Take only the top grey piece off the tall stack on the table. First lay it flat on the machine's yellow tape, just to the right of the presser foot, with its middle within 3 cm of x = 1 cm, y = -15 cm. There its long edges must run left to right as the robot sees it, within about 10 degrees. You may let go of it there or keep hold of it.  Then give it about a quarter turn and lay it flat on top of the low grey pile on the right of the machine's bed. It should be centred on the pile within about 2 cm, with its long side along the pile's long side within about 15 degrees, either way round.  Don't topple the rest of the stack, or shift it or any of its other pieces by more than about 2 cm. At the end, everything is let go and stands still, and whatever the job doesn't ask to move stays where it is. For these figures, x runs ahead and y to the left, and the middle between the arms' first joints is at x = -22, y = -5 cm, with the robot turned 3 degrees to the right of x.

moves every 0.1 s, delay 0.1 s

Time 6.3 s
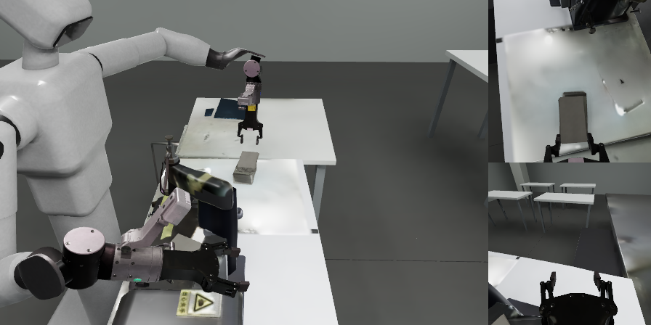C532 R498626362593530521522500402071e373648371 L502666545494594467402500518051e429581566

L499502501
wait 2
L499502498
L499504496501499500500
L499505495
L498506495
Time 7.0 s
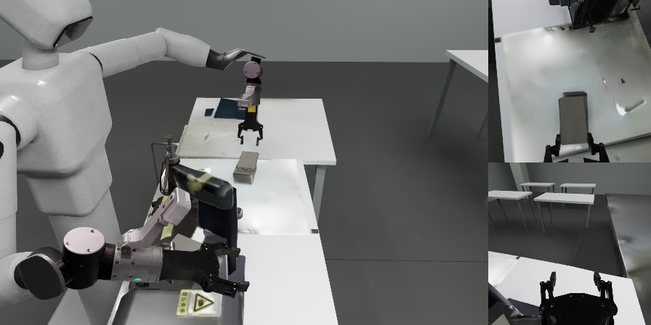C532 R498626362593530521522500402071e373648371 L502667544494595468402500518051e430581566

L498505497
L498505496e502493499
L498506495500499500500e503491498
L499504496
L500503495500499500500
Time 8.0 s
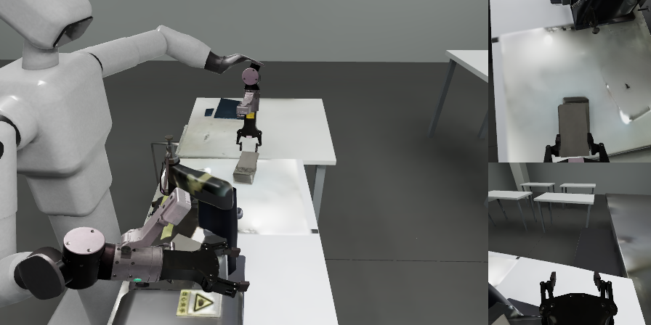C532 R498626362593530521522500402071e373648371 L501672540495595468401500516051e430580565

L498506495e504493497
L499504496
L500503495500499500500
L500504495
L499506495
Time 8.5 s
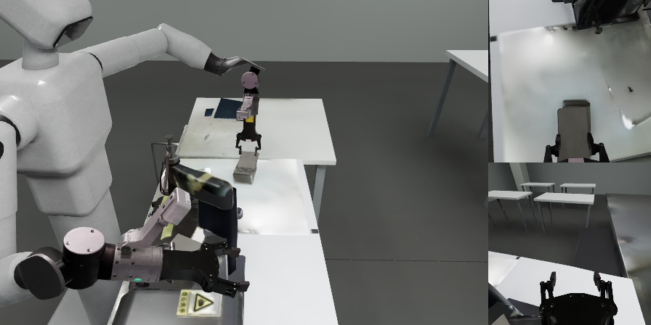C532 R498626362593530521522500402071e373648371 L501674538496595468401500514051e431579565

L498506495
L499506496
L500507497
L499506498
L499505499
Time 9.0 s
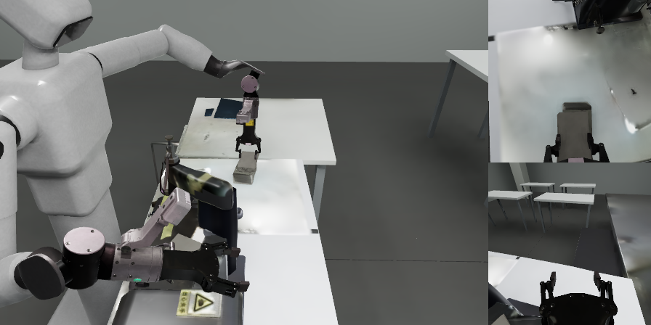C532 R498626362593530521522500402071e373648371 L500677537495595468401500514051e432579564

L500504499e504497497
L500504499e504497497
L501503501
L501503500
L501504500
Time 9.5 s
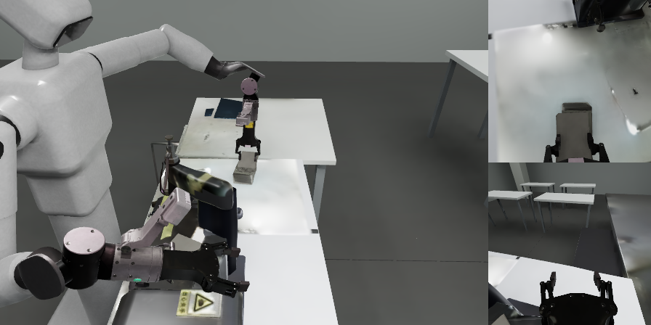C532 R498626362593530521522500402071e373648371 L500679537495595468401500514051e433579563

L500505499
L500500500
L500500500
L500499500
L499499500
hold
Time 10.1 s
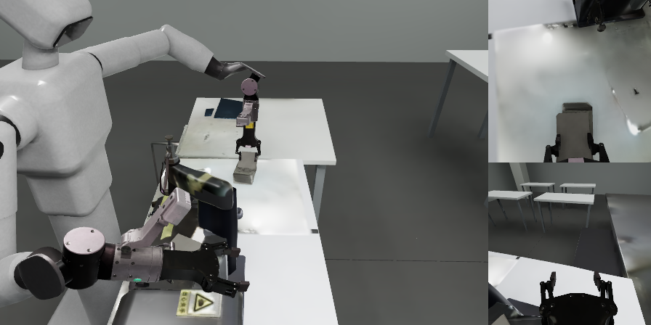C532 R498626362593530521522500402071e373648371 L500679536495595468401500514051e433579563

hold
hold
hold
L500500501500500500520
L500500501500500500520
L500500500500500500513
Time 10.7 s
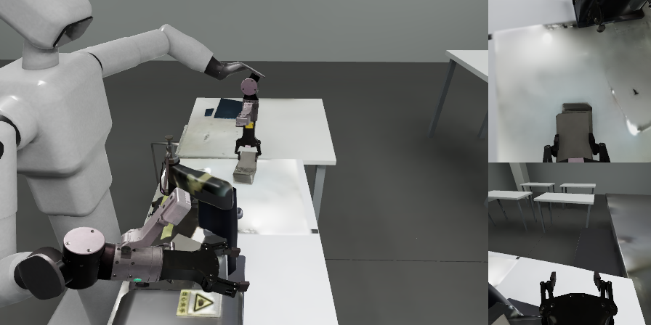C532 R498626362593530521522500402071e373648371 L500679536495595468401500514062e433579563

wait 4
L500501500
L500502500
hold
hold
hold
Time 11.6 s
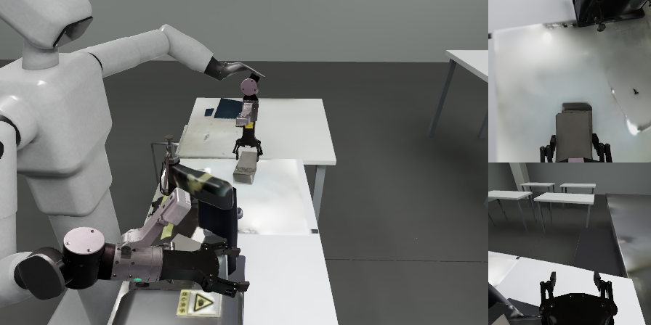C532 R498626362593530521522500402071e373648371 L500680537495595468401500514069e433579563

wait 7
L500501500500500500494
L500501500500500500494
L500500500500500500488
L500500500500500500488
L500500500500500500488
L500500500500500500489
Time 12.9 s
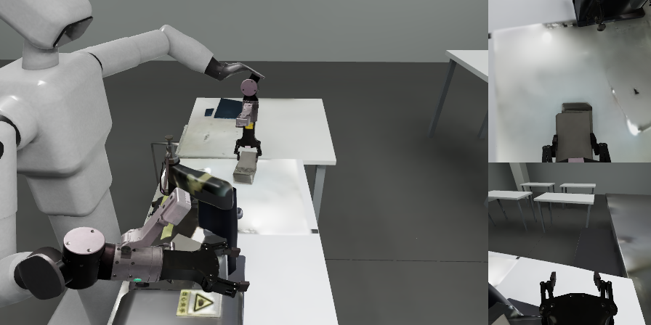C532 R498626362593530521522500402071e373648371 L500680537495595468401500514061e433579563

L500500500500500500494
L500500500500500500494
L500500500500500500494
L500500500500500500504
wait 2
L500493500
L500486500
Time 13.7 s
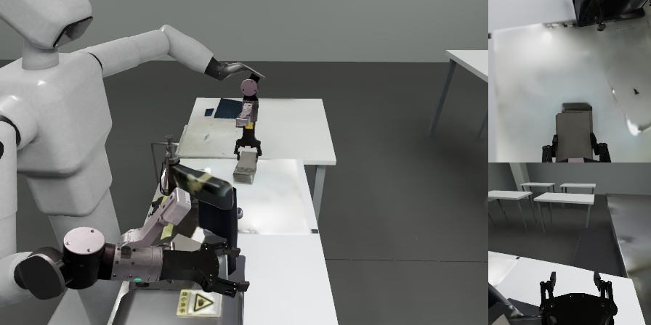C532 R498626362593530521522500402071e373648371 L500680537495595468401500514061e432579564

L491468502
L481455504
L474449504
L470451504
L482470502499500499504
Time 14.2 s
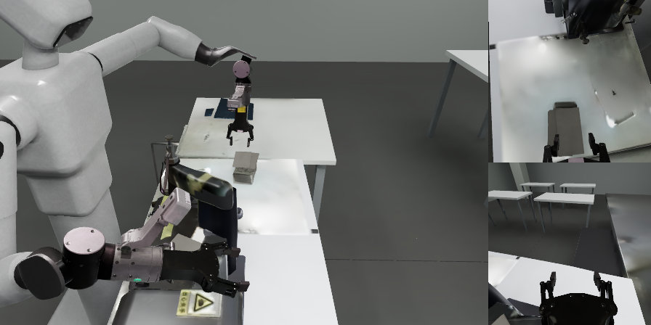C532 R498626362593530521522500402071e373648371 L491662538494595469401499514056e422574570

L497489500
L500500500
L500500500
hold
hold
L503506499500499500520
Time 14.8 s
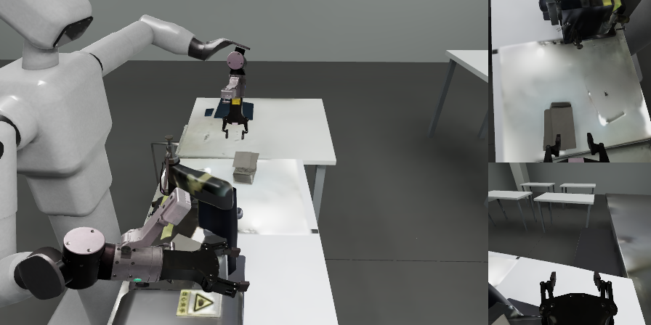C532 R498626362593530521522500402071e373648371 L489657538495595468401500514051e417573573

L507513498500498500520
L509523497500497500514
L510530497500497501500
L505520499
L504518500
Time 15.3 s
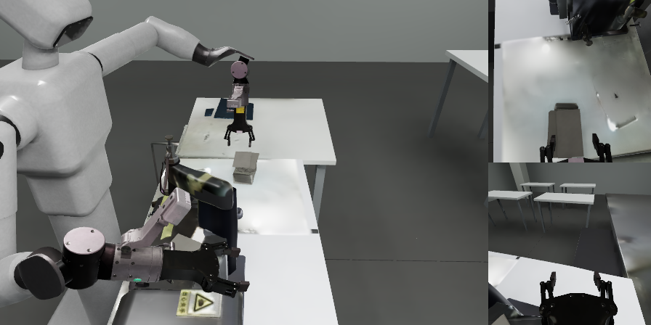C532 R498626362593530521522500402071e373648371 L493666537497594467401500510070e421574571

L506520499500498500500
L504521499
L501513500
L501510500
L501511499
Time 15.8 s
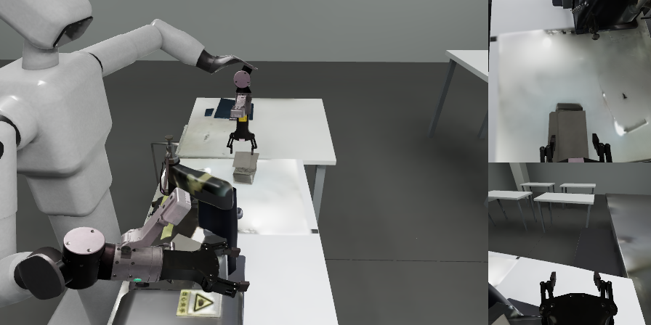C532 R498626362593530521522500402071e373648371 L495674537497594467400500509070e426576568

L500511500
L500510500
L500507500
L500507500
L500508500
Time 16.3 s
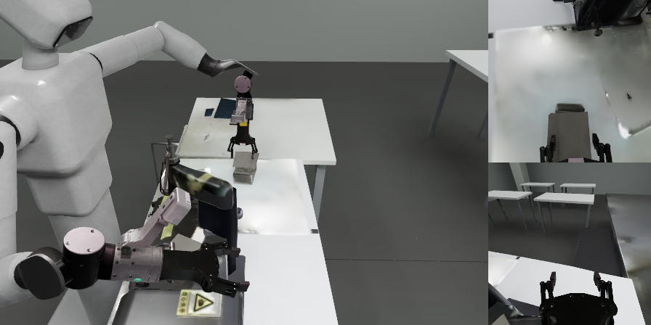C532 R498626362593530521522500402071e373648371 L495677537497594467400500509070e428577567

L499507500
L499505500
L500503500
hold
hold
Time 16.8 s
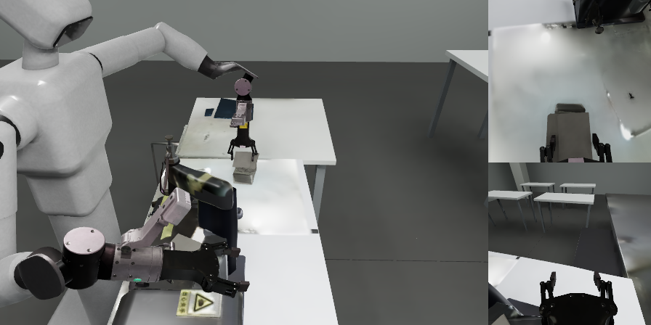C532 R498626362593530521522500402071e373648371 L495680537497594467400500509070e428578567

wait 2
L500500500500499500494
L500500500501499500494
L500500500501500500488
L500500500500500500488
L500500500500500500488
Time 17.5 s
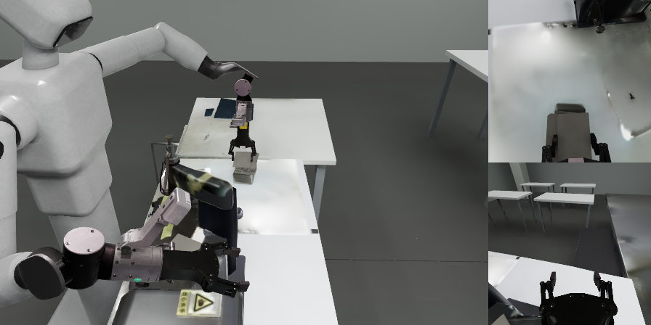C532 R498626362593530521522500402071e373648371 L495680537497595468400500508062e428578567

L500500500500500500489
L500500500500500500494
L500500500500500500494
L500493500500500500494
L500486500500500500504
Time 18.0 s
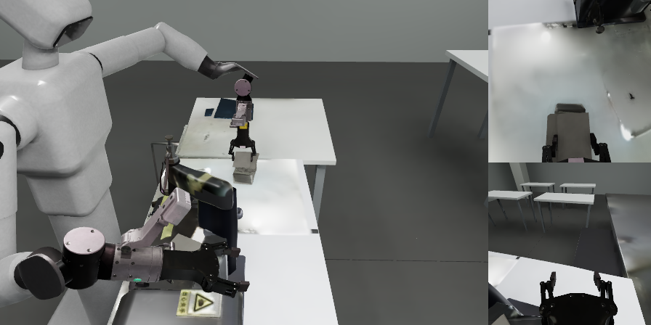C532 R498626362593530521522500402071e373648371 L495679537497595468400500508062e426577568

L491469501
L481455502
L475450502
L472450501
L484470499
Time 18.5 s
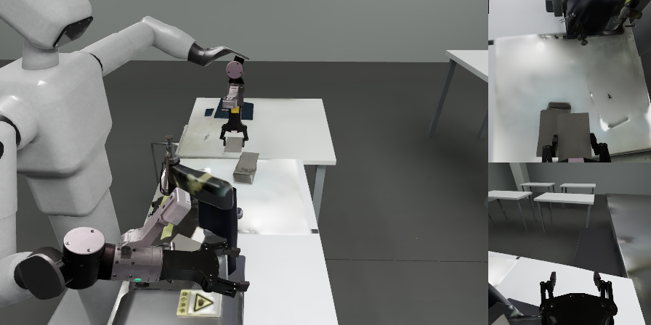C532 R498626362593530521522500402071e373648371 L486662538496595469400498508062e416574573

L497488498
hold
hold
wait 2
L502496488499500500500
L503493476498499500500
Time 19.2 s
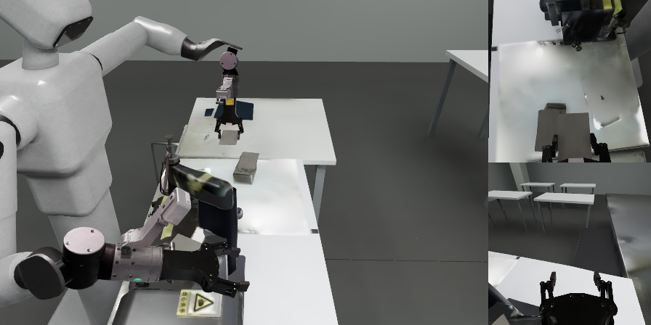C532 R498626362593530521522500402071e373648371 L483657537497594467400500508062e410574575

L504489467497500500500
L504487464
L504486463498501499500
L502491476
L502491477498500500500
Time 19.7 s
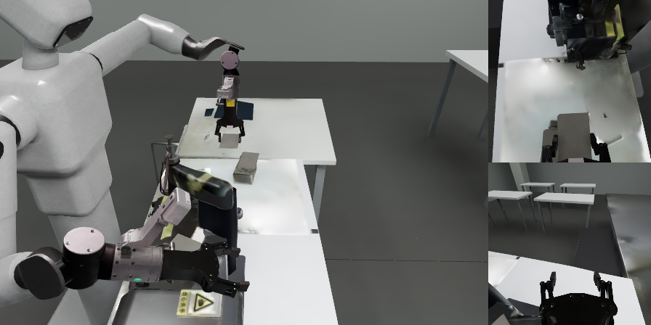C532 R498626362593530521522500402071e373648371 L485652521497593464400500507062e415572573

L502488471
L502485465498501499500
L502490477
L501489477
L501486471499500500500
